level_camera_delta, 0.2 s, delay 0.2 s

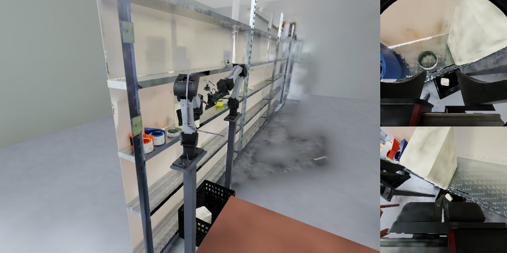R 118 383 1411, -87 49 -6, 11 30 95, 0. L -34 424 1212, -50 43 76, 80 -10 59, 86. Camera 522, 0 35 94, 100 0 0

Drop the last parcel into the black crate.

R500500500500500500500 L544459527505517478501
